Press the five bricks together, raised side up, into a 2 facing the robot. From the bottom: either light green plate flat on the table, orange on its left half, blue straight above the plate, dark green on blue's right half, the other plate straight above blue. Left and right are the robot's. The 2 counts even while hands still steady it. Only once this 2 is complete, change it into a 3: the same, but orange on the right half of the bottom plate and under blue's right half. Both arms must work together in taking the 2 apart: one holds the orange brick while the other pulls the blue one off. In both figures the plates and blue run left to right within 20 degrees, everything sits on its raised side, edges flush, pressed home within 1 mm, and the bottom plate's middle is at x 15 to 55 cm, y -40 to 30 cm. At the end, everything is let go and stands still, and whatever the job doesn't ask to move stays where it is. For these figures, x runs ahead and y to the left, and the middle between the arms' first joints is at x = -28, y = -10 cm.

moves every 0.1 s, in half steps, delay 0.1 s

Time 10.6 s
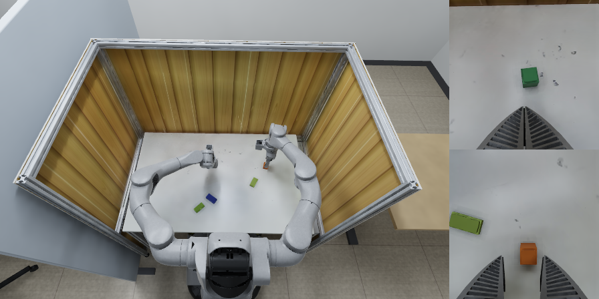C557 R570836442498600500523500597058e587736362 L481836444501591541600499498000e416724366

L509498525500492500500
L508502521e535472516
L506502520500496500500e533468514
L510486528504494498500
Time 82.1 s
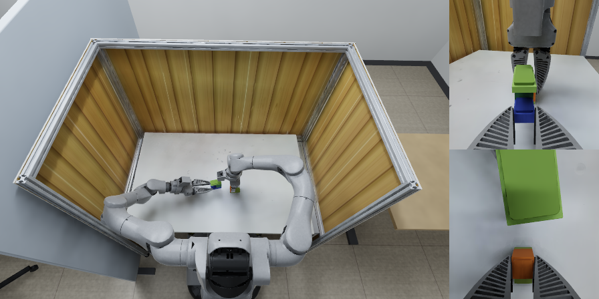C557 R515846402499600500494500600033e578728367 L483833401591538516518499402030e390734343

R499476501501474501490
R500474503501464501490
R497482503500432500490
R497490506501404499490
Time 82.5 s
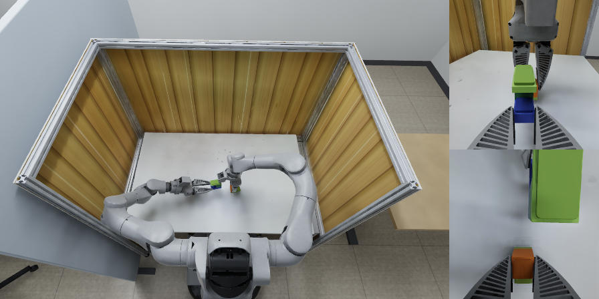C557 R516843402499600500472500596033e579722367 L483833401591538516518499402030e390734343

R493490499500392500490
R491490497499390501490e514484497
R497494500499392501490e508500497
R501500496499394501490
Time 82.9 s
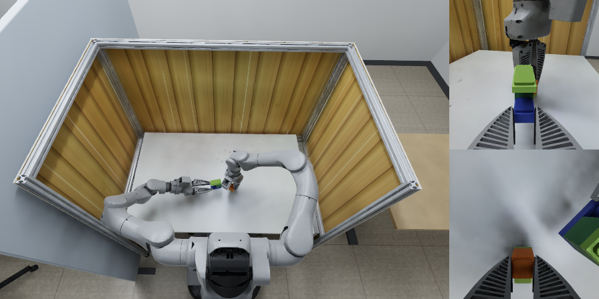C557 R515841403499600500409499541033e580716367 L483833401591538516518499402030e390734343

R504502493499394499490
R500498494499392499490
R501498496499392499490e468518508
R501500493499392499490e469526507
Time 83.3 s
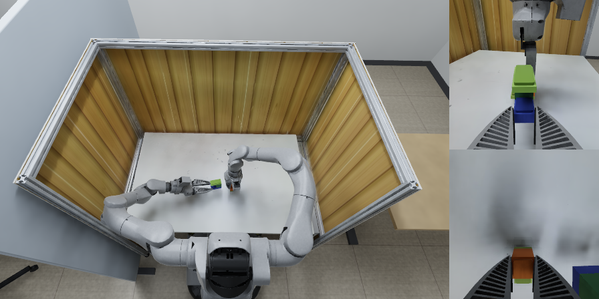C557 R515841404500600500406500465033e576717368 L483833401591538516518499402030e390734343

R501506487497394497490
R502504486497392497490
R501502487497386497490
R501502487497376497490
